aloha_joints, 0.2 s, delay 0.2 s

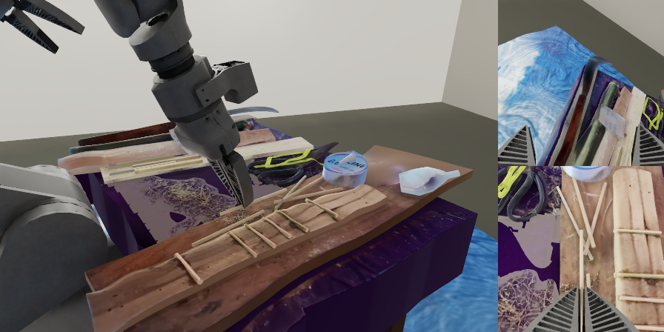R joints 27 -35 -154 -105 134 9 -32, 516 -213 41, 41 0 -91, 12 -99 5, 4. L joints 114 -15 -28 -167 -57 72 26, 355 280 251, 77 2 -64, 33 -87 37, 119. Camera 228 -706 348, 47 78 -40, 86 -52 0
[1.996, -0.269, -0.493, -2.920, -0.997, 1.260, 0.461, 0.99, 0.473, -0.608, -2.680, -1.834, 2.336, 0.160, -0.564, 0.03]

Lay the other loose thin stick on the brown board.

[1.996, -0.269, -0.493, -2.920, -0.997, 1.260, 0.461, 0.99, 0.524, -0.812, -2.773, -2.088, 2.124, 0.243, -0.620, 0.01]
